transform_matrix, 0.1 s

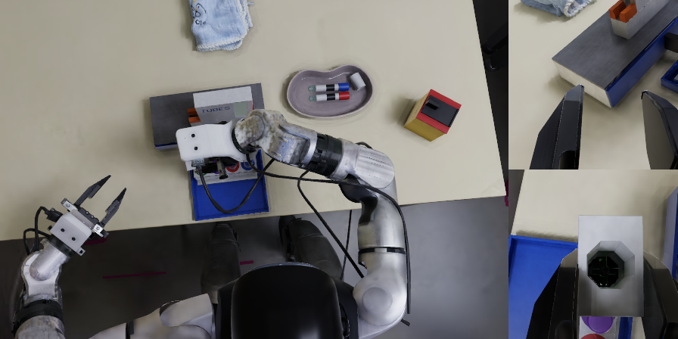R 254 119 132, -13 69 -71, 99 17 -2, 26. L 218 268 146, 75 -60 -27, -66 -68 -32, 30. Camera 114 31 921, 15 -1 -99, -7 -100 0
right matrix: -0.109 0.985 -0.132 0.254 0.699 0.171 0.694 0.119 0.707 -0.017 -0.707 0.132; gripper: 0.026
left matrix: -0.013 -0.660 0.751 0.218 -0.416 -0.679 -0.604 0.268 0.909 -0.320 -0.266 0.146; gripper: 0.030

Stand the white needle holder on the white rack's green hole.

right matrix: -0.125 0.983 -0.135 0.253 0.695 0.184 0.695 0.121 0.708 -0.007 -0.706 0.125; gripper: 0.000
left matrix: -0.013 -0.659 0.752 0.218 -0.415 -0.680 -0.604 0.268 0.910 -0.320 -0.265 0.146
